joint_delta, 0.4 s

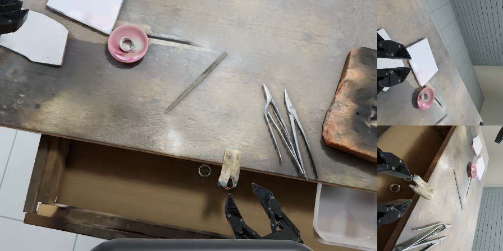R joints 37 -61 42 -139 -23 9 -37, 196 -95 17, 71 38 -59, 47 -88 0, 45. L joints 2 51 12 -103 22 35 -55, 488 360 117, 54 -57 -61, -72 -69 0, 16. Camera 157 8 821, 20 2 -98, 10 -100 0

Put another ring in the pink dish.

R467586520601520490532501 L500500500500500500500501
